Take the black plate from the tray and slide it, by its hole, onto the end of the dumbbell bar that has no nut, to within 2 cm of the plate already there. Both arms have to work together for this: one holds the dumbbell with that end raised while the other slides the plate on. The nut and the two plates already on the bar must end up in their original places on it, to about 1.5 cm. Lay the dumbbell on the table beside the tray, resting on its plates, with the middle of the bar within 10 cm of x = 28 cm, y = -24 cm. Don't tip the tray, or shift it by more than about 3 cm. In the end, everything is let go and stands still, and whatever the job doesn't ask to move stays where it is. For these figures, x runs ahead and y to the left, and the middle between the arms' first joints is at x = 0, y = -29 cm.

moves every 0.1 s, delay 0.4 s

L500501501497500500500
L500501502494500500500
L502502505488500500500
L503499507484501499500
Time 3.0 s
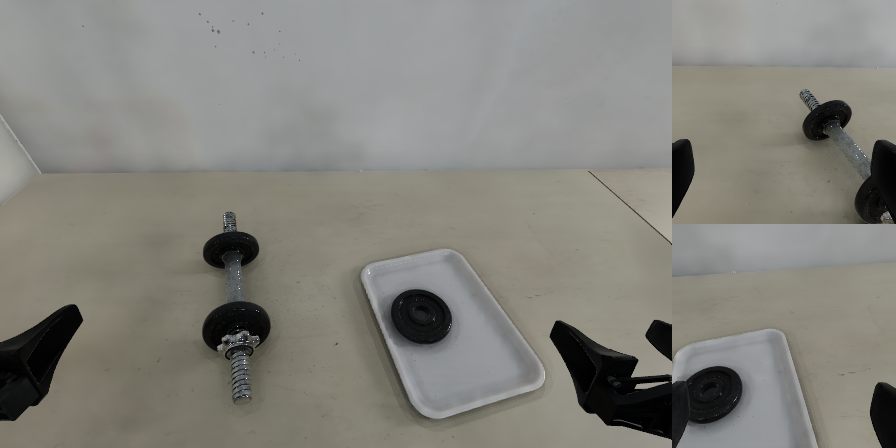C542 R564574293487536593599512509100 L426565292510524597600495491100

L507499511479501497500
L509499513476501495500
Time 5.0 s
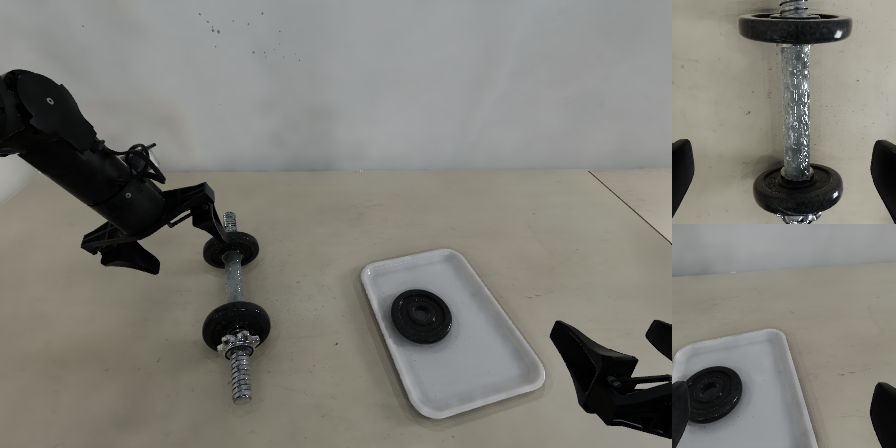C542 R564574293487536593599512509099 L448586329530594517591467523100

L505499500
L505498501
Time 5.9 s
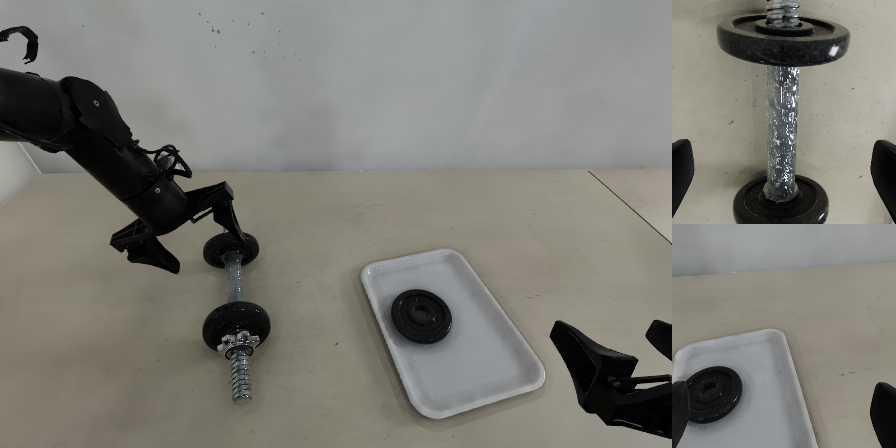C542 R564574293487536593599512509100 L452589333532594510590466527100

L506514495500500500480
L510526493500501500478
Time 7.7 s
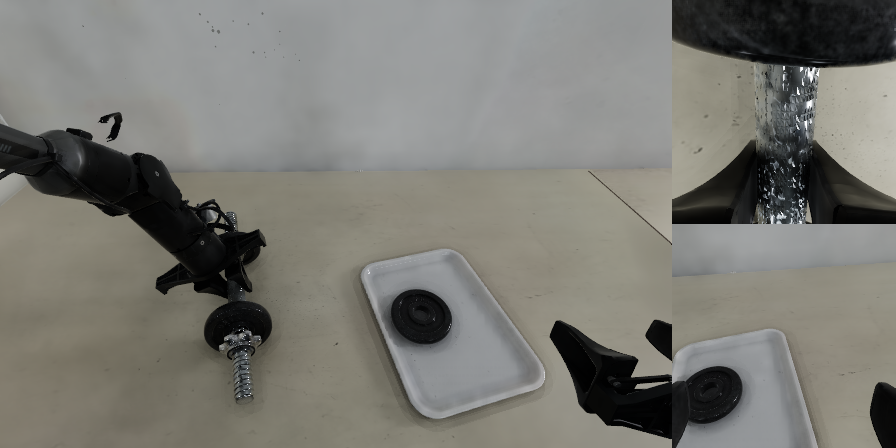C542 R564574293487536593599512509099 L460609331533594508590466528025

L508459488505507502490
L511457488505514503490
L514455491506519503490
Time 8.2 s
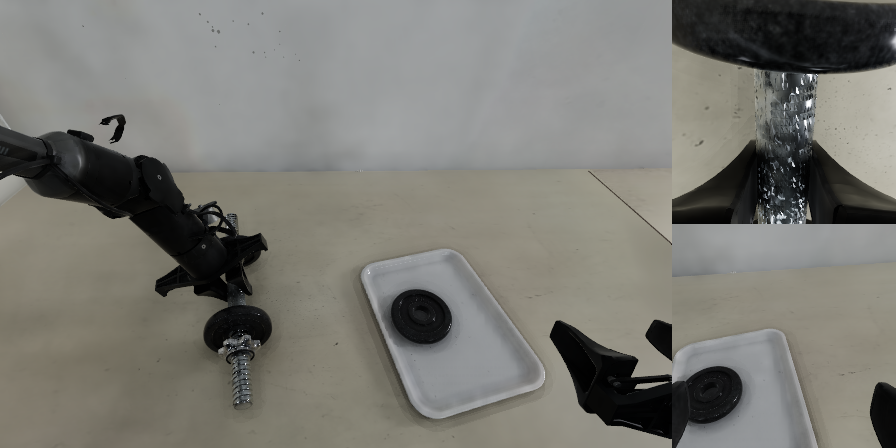C542 R564574293487536593599512509099 L460609328530595508591469526025

L519456511511525499490
L519457513511524499490
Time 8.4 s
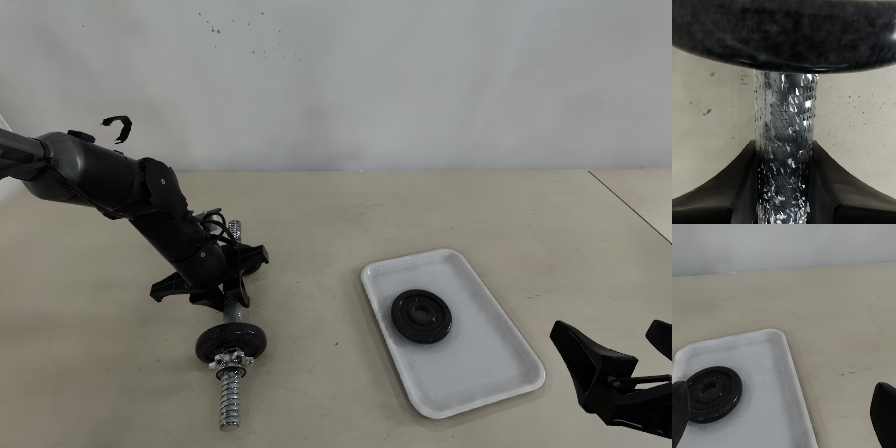C542 R564574293487536593599512509099 L460609322526597501595474519025

R500501501497500500500 L518458513511524499490
R500502501494500500500 L517460511511525499490
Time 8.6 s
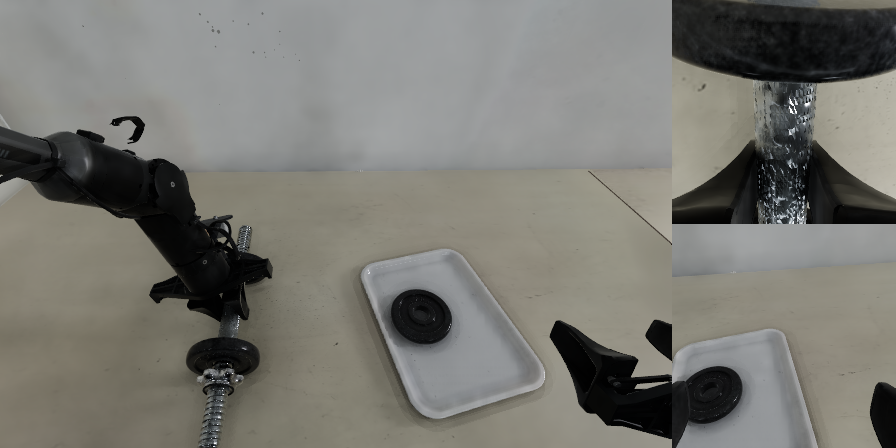C542 R564574293487536593599512509099 L461609318522597495597479507025

R498504504488498499500 L516460509511525500490
R496503506484497497500 L516461509511525500490
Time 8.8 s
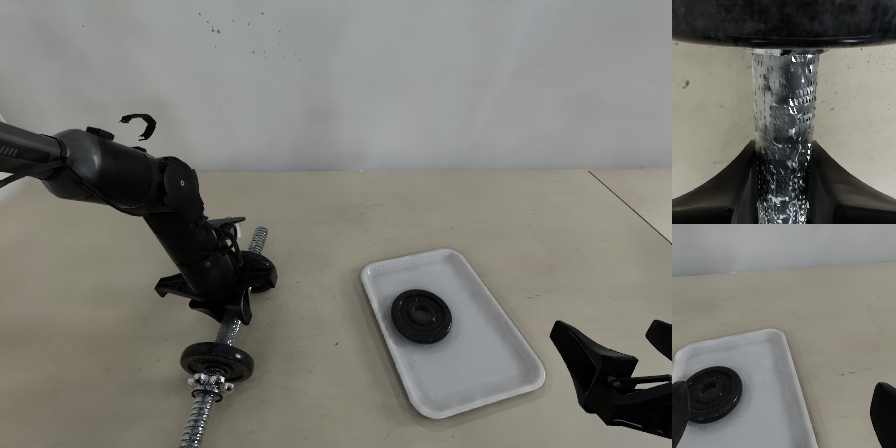C542 R564574293487536593599512509099 L463608316519598493598480492025

R492503509482492493500 L515459509513525498490
R489502512482488490500 L514458511515524497490
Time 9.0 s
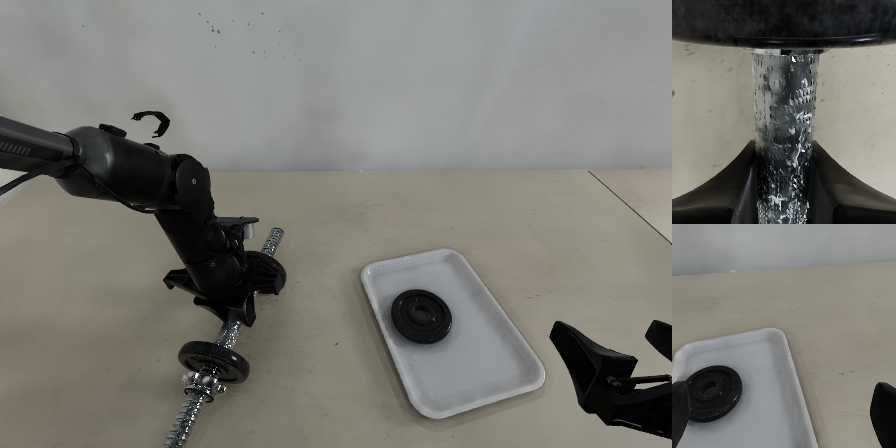C542 R564575293488537592599512509099 L464608316516598491596482478025

R485503513484482487500 L513456512518524495490
R483504513486479485500 L513454513520524493490
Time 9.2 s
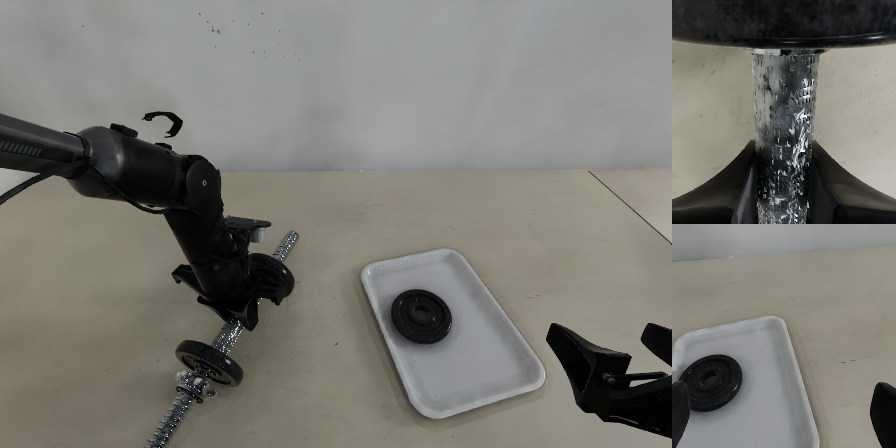C542 R564576294487544589599513508099 L465608314512599490592485464025

R481505514489477486500 L513455514521523491490
R479505515490476487500 L513456516522523489490
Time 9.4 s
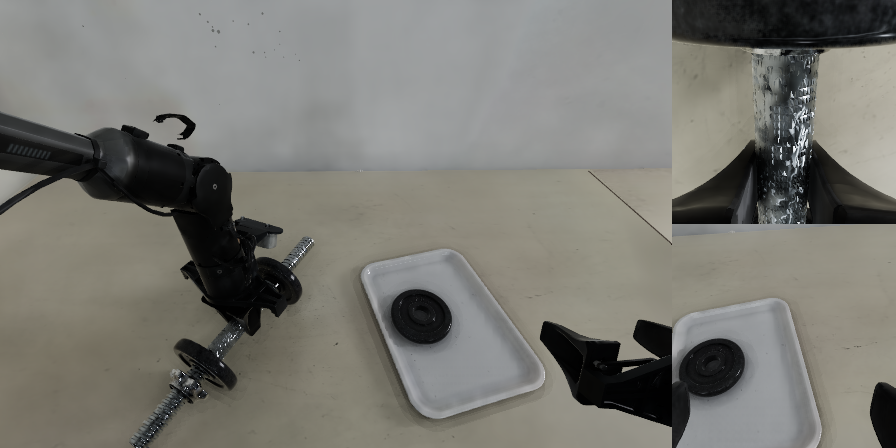C542 R562577295485553583599511511099 L466608313509599490586487451025

R478507518489476488500 L513456518522522487490
R477510521488476489500 L513456520523522485490
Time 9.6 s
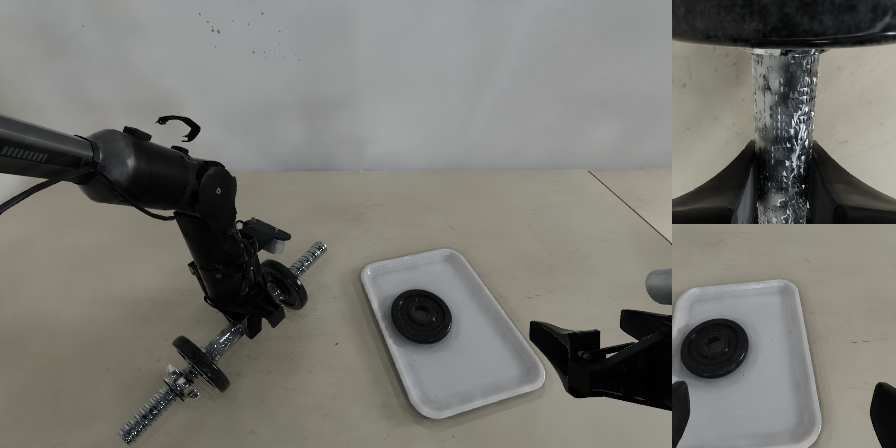C542 R560578297482562576598504519099 L467607312508599492579489439025

R476516525487476490500 L515455522523521483490
R475520528487476492500 L515454525523520481490
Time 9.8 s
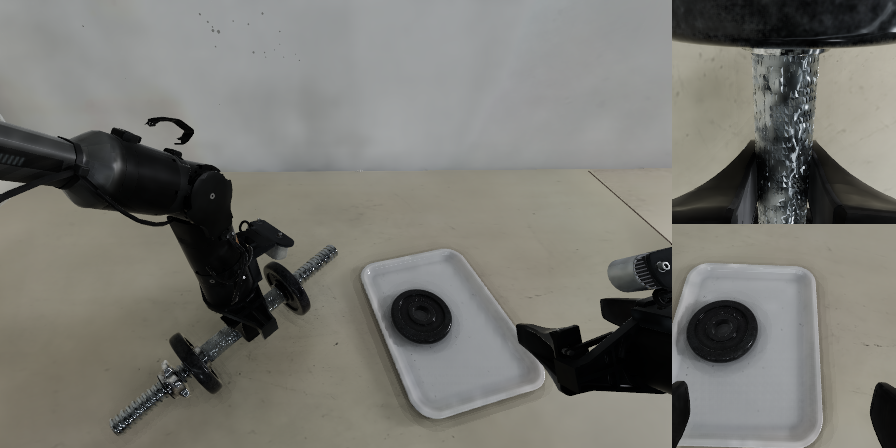C542 R557579299478569570595498531099 L467606311509599495569490429025

R473526530487475493500 L515451528524518480490
R472530531487475494500 L515449529524518478490
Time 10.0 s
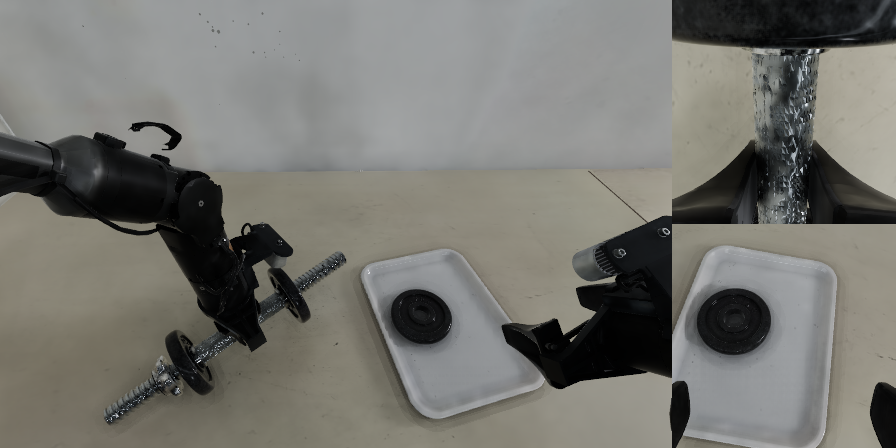C542 R554580301475574562590494544099 L467606309512599498558491419025

R473534528488476495500 L515449529523516479490
R474534526490478496500 L515447529521514479490
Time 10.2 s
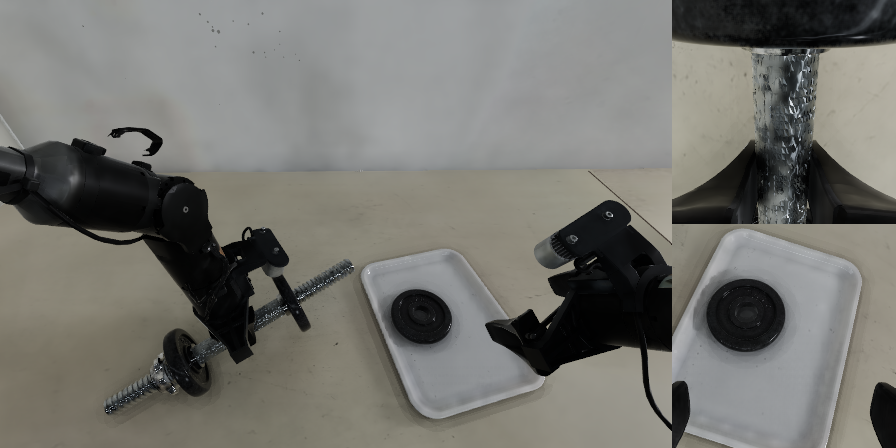C542 R550583305472580553583493555099 L467605308518598500546492412025

R478531520492481497500 L515447529520510481490
R480528516494484498500 L513449529518508483490
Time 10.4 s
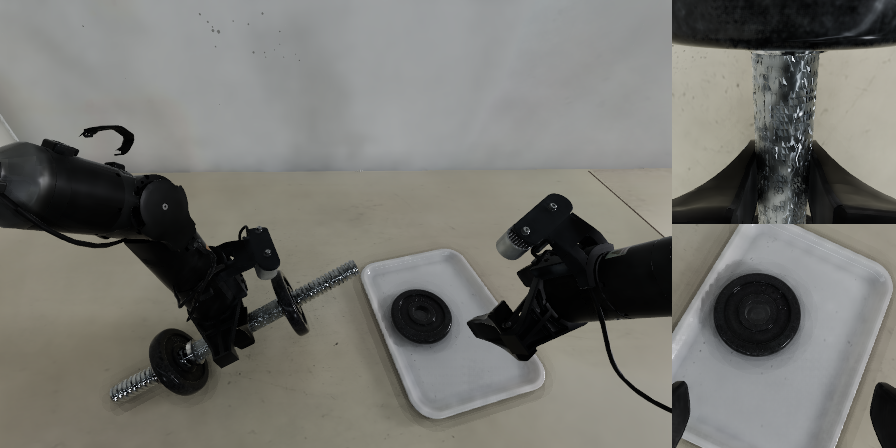C542 R547589310469586541575494566099 L467604307526597502535492407025

R485520510495489500500 L512451527516506485490
R489514506496492501500 L512453525514504487490
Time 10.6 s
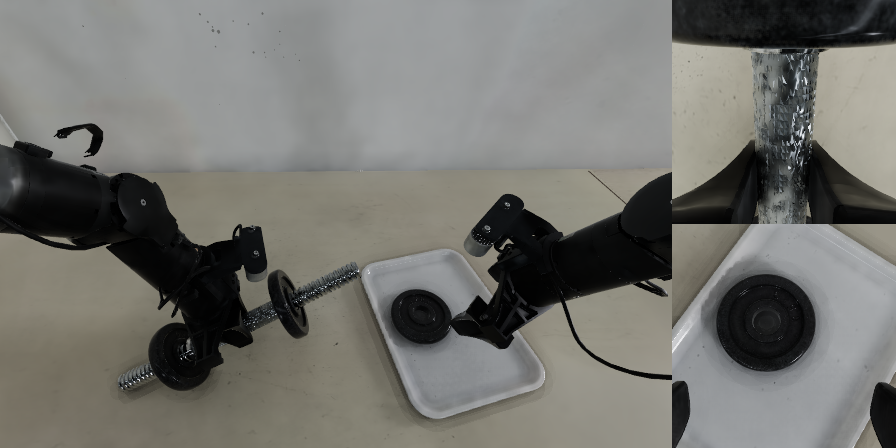C542 R543594315468589532565497576099 L468602307534594503525494403024

R493507503498495501500 L512456522513502489490
R495503501499497501500 L513457520511500490490
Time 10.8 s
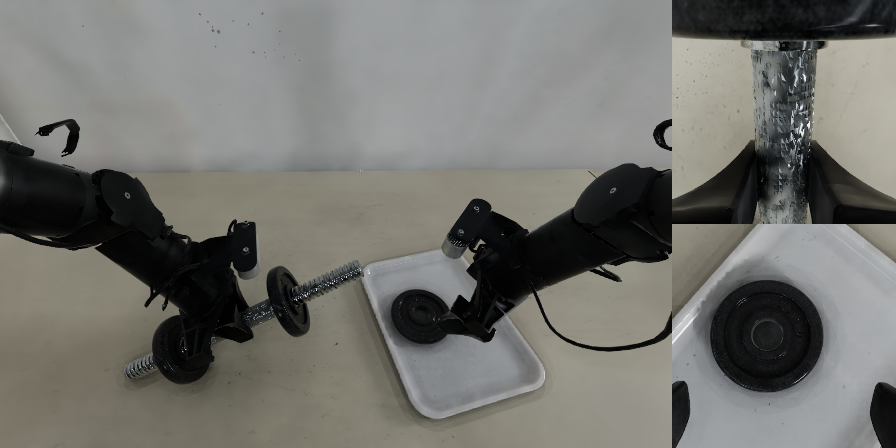C542 R540600319467591525558498582099 L468600308541591504518496402025

R496501500 L513458520511498491490
R496500500 L513458520510498491490
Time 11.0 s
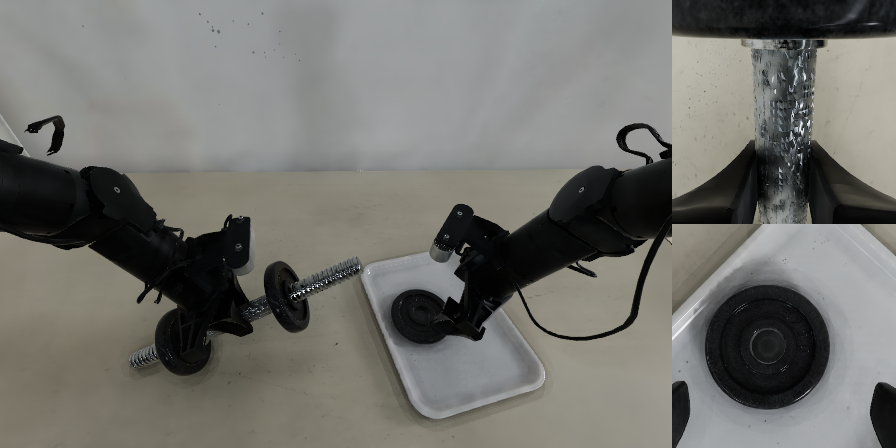C542 R538603320467592521553500585099 L468599310544590505514499401025

R496500500 L513458520510497491490
R496500500 L512460519510498492490
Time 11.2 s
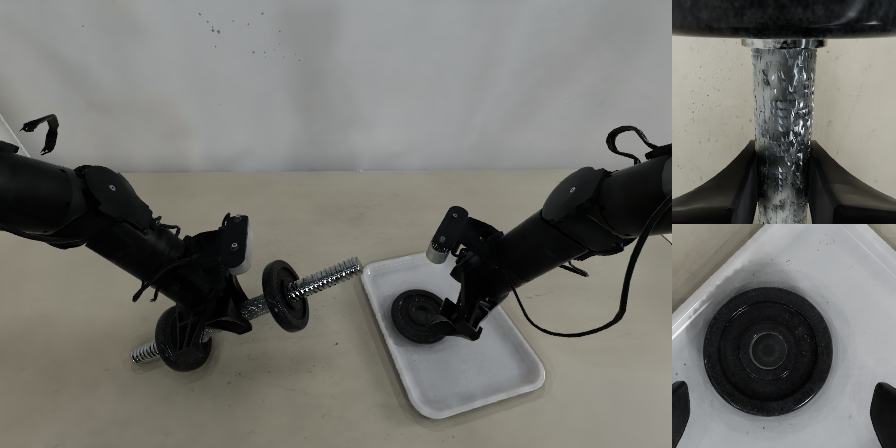C542 R537604321466592520551500586099 L468599310545589505512500401025

R497500500 L510467517509498494490
R498500500 L506478513506498496490
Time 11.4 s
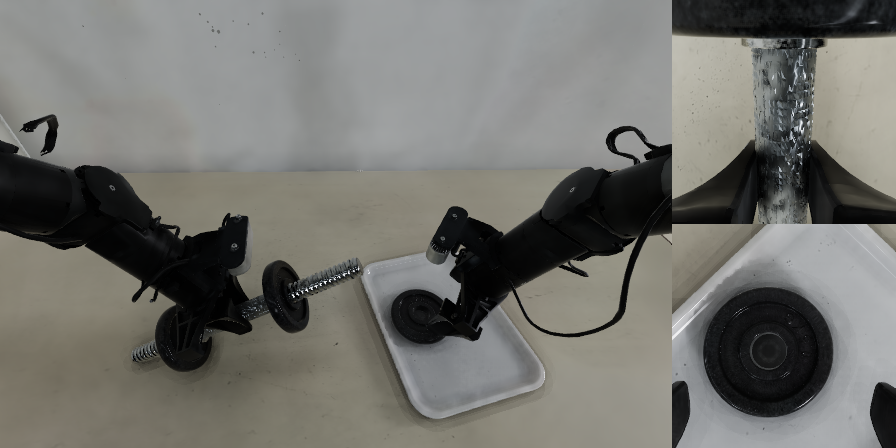C542 R537604321466592520551500586099 L468599310546589505511500401025

L502489507503499498490
L500498502
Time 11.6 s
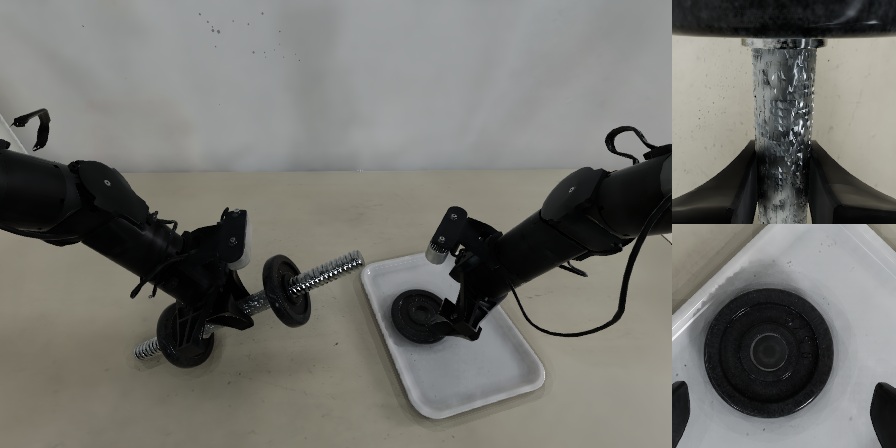C542 R537604321466592520551500586099 L469596311548587507512502401025

hold
hold
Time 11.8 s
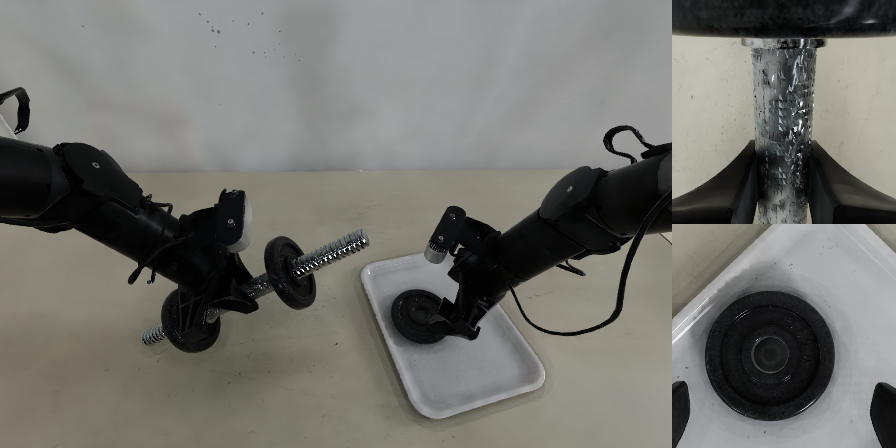C542 R537604321466592519550501586099 L471591314551585512513506401025

hold
hold
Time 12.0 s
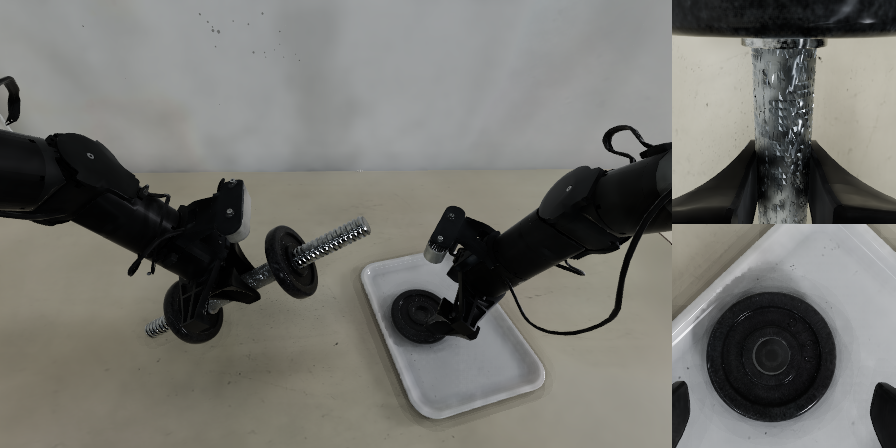C542 R536604321465592519550501587099 L471589315552584514514508401025

R500506498
R501511497
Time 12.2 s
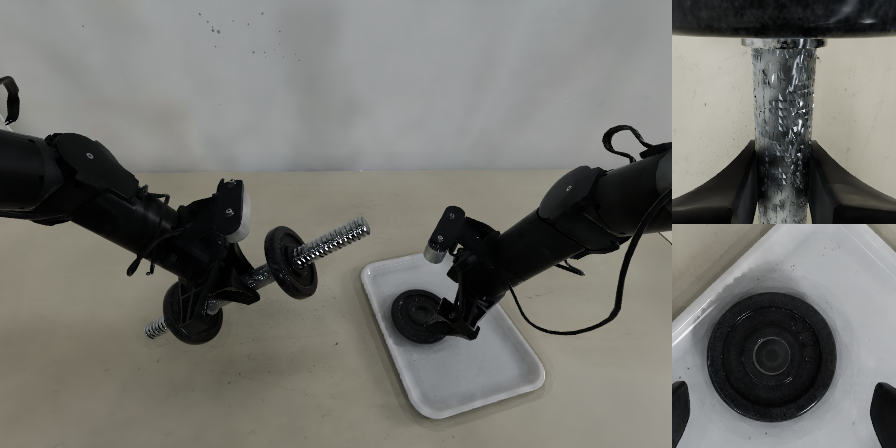C542 R536604321465592519550501587099 L471589315552584513513507401025

R501518496
R501522495
R499523498
R497522500
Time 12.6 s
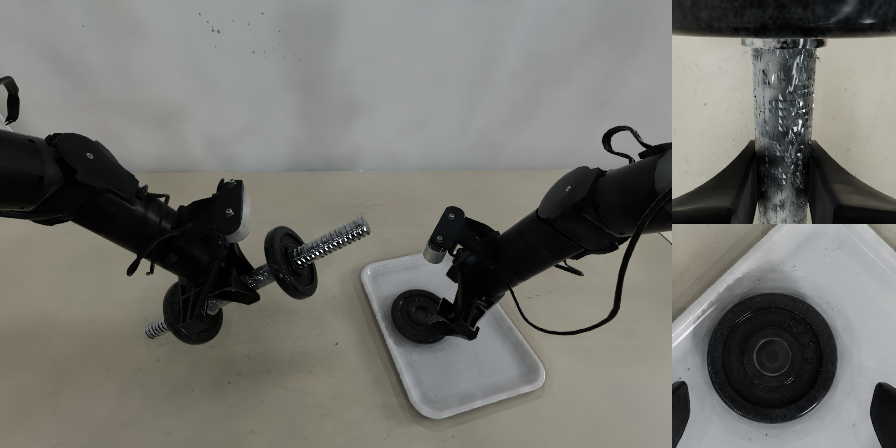C542 R536605321465592518550502587099 L471589315552584513513507401025

R493520503
R490517504
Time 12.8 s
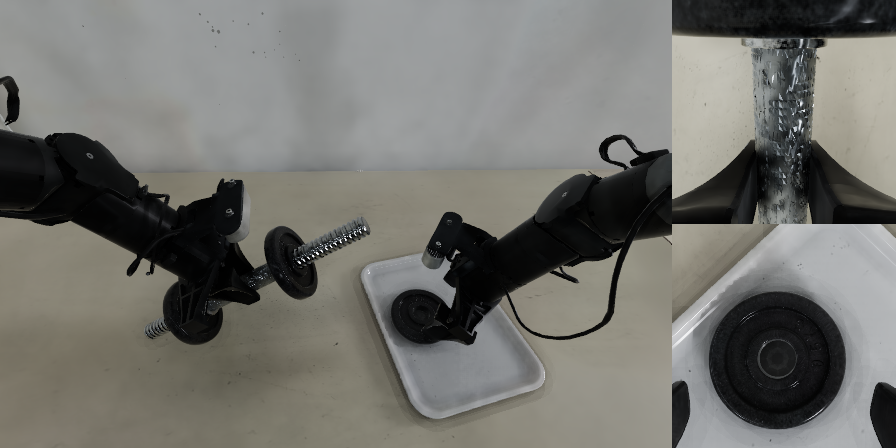C542 R535607320464592518549503587099 L471589315552584513513507401025

R489512505
R490507507
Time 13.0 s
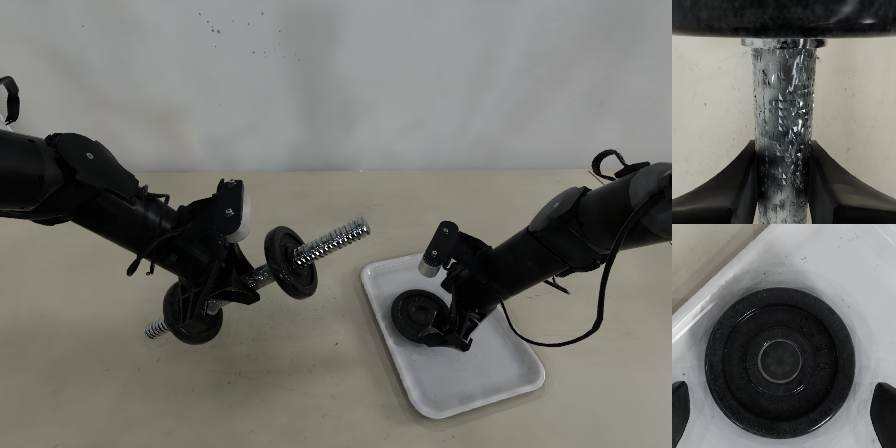C542 R535611320464591518549503587099 L471589315552584513513507401025

R493503507
R496502505
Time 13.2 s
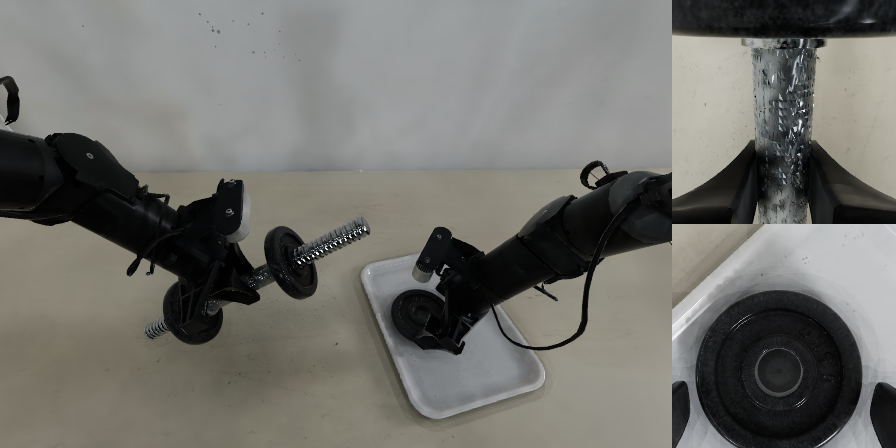C542 R533614320464592518550502587099 L471589315552584513513507401025

R499502503
R501502502
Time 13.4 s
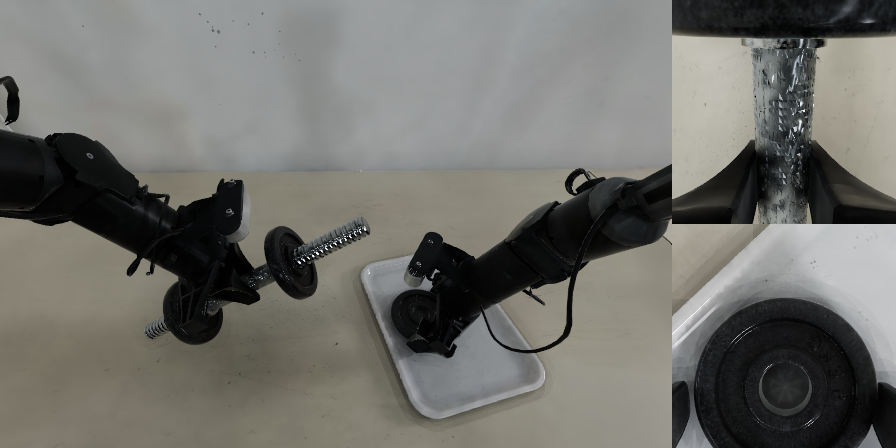C542 R531616321464592517549503587099 L471589315552584513513507401025

R502501501
R502501501
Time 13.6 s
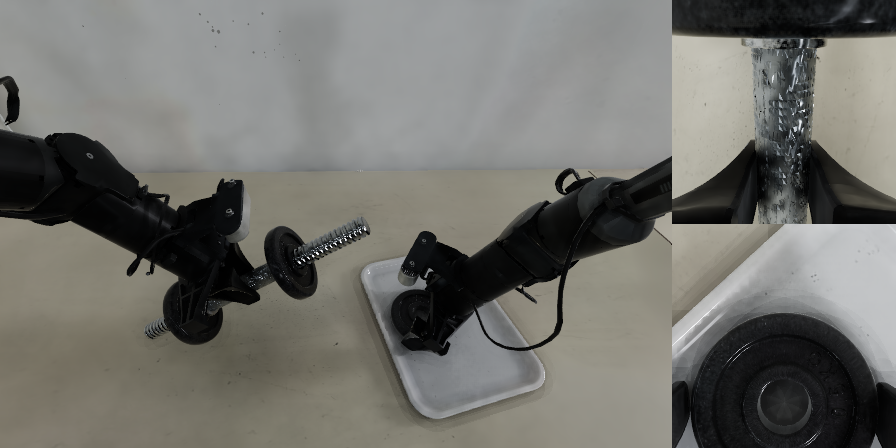C542 R530617322464592518549502587099 L471589315552584513513507401025

R502501501500502499460
R502499501500502499460
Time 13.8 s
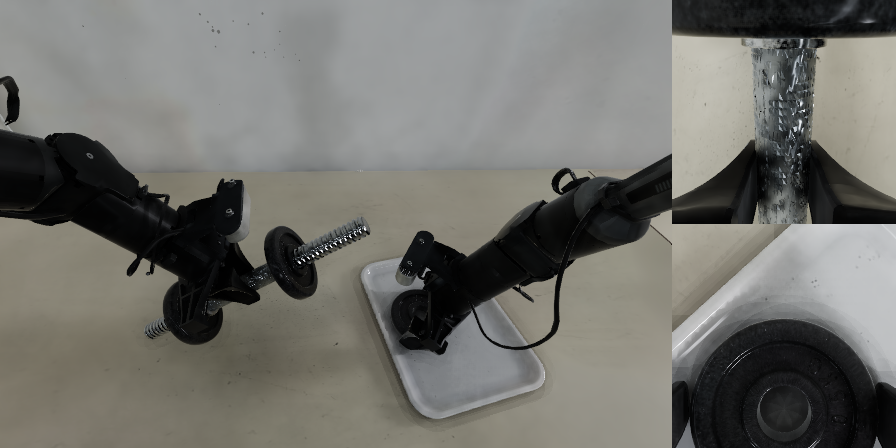C542 R529617322464592518548502588099 L471589315552584513513507401025

R502499500500501499460
R502499500500501499460
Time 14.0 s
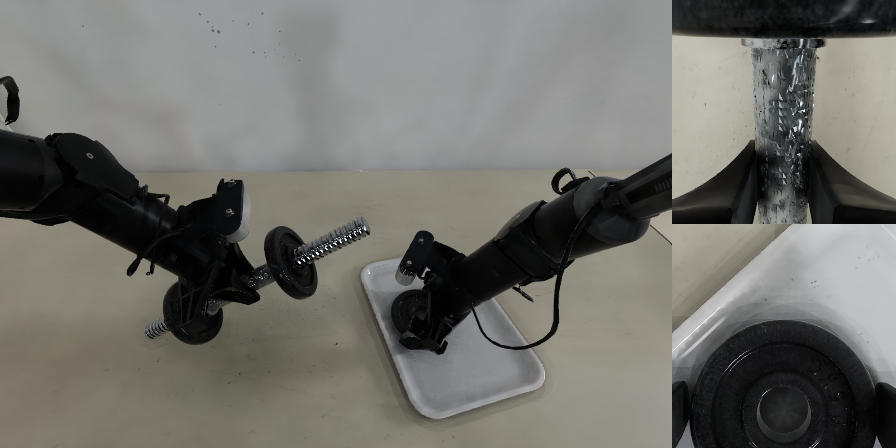C542 R529617322464592518549502587099 L471589315552584513513507401025

R502490500498503501460
R502481500496505503490
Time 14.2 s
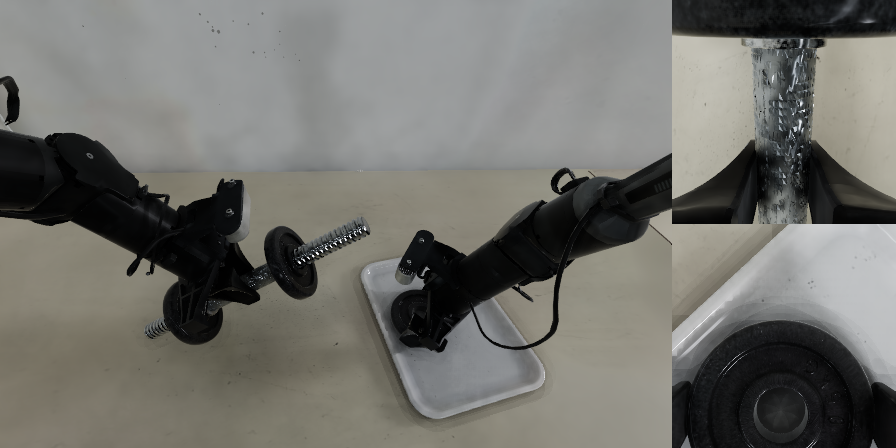C542 R529617322465592519550501587095 L471589315552584513513507401025

R502468499490512508490
R501456501486519513490
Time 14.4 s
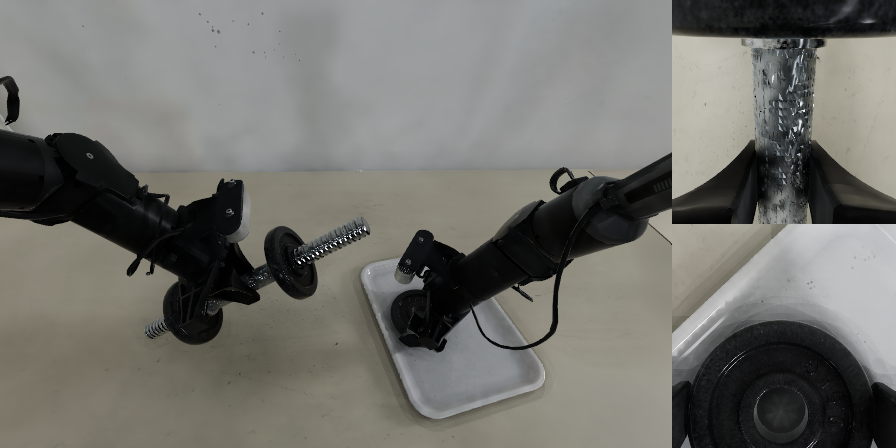C542 R529617322465592519550502587095 L471589315552584513513507401025

R500461504491515511490
R499472506497509507490
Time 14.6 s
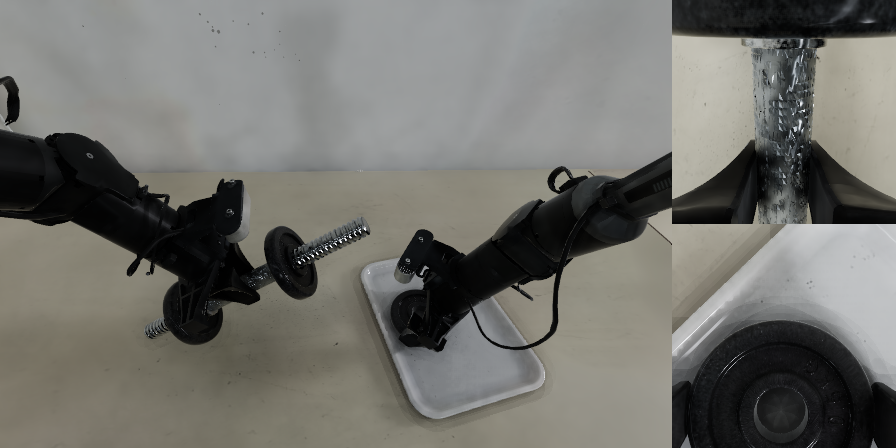C542 R529616322465592517551503586095 L471589315552584513513507401025

R499483505501502503490
R499487505502500502490
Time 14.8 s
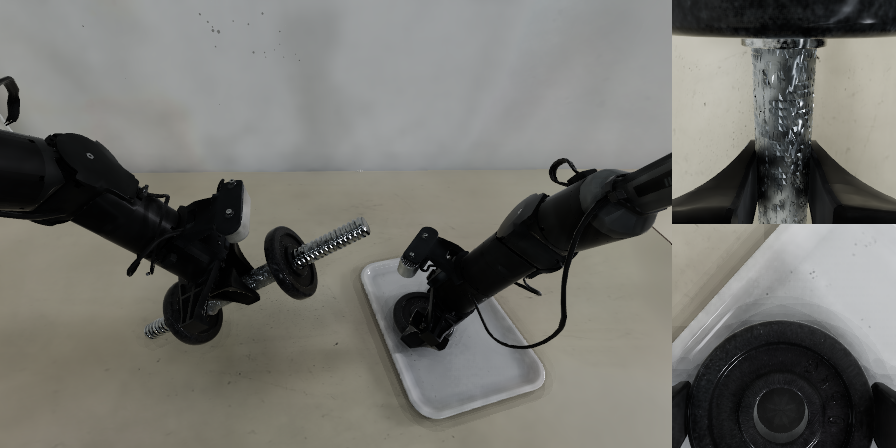C542 R530614320463592512557511582095 L471589315552584513513507401025

R500487506503500502490
R500487507503500502490
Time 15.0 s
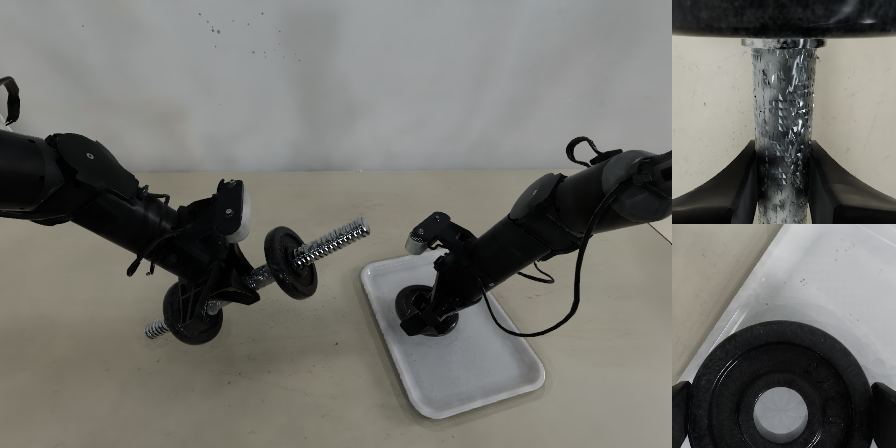C542 R530609321459591510564520575095 L471589315552584513513507401025

R500488506503500501490
R499492504
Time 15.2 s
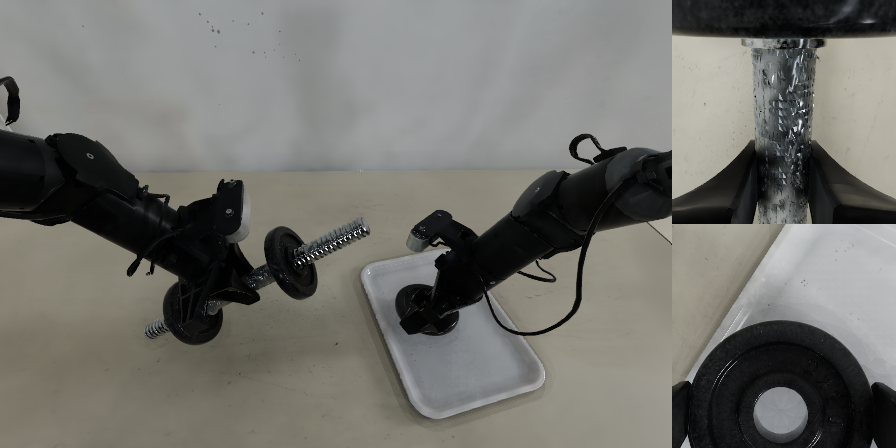C542 R530609320459591509564521574095 L471589315552584513513507401025

R499496501
hold
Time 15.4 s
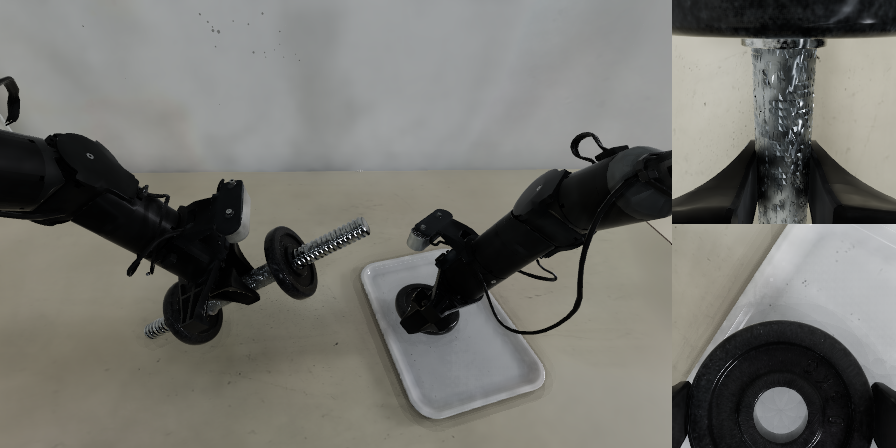C542 R530608321458590510564522574095 L471589315552584513514507401025

hold
hold
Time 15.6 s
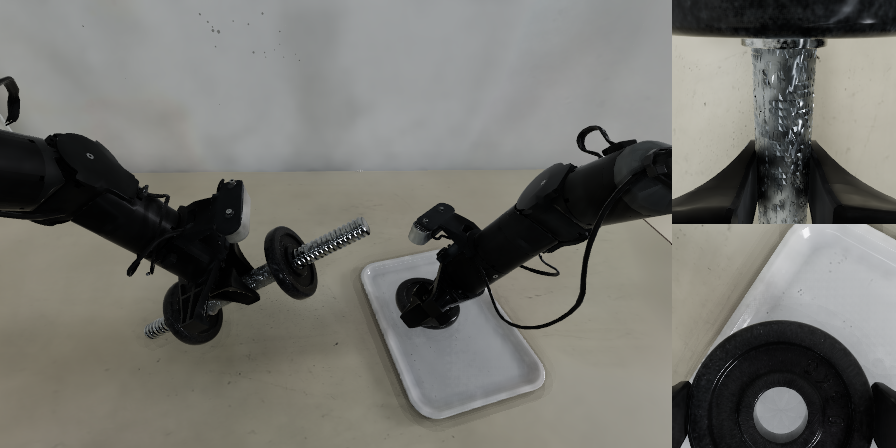C542 R530606322458590511564521574095 L471589315552584513514507401025

R500495500498503502490
R500490500495507504490
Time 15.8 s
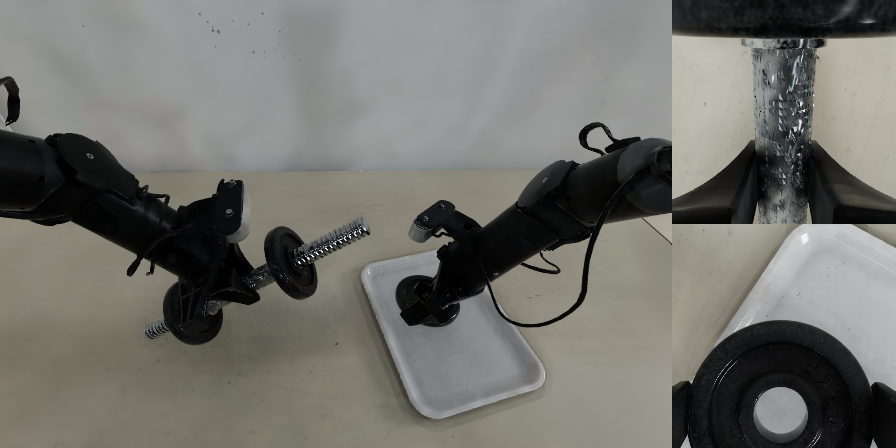C542 R530605322458590512564520574095 L471589315552584513514507401025

R501481500491512508490
R501474501488516510490
R501469501486519512490
R500466500484520513490
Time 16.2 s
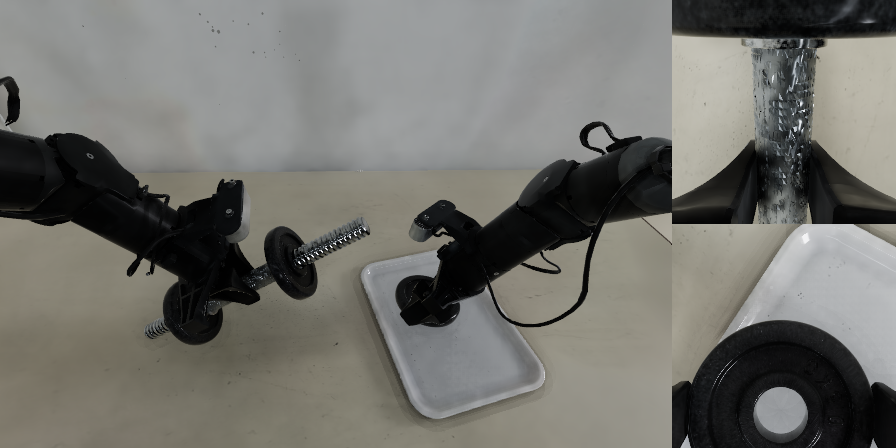C542 R529605322457590511565522573095 L471589315552584513514507401025

R499466499483521514490
R498466499483522515490
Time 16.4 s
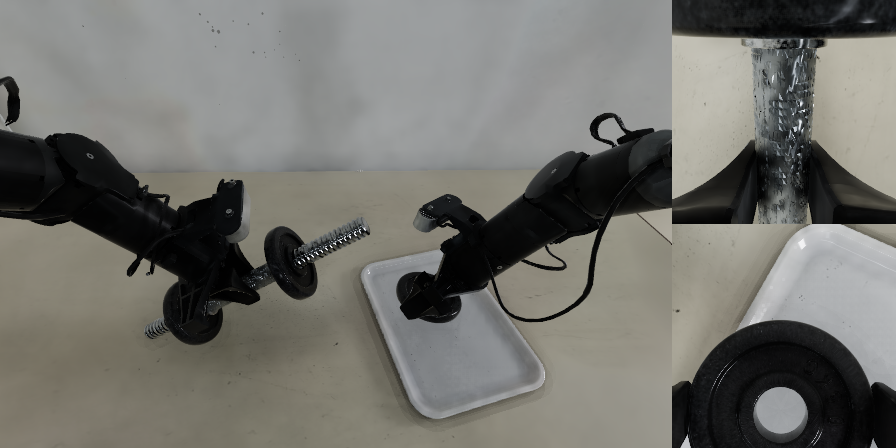C542 R530601322454588510568528567095 L471589315552584513514507401025

R496467499483522515490
R494466500483522516490
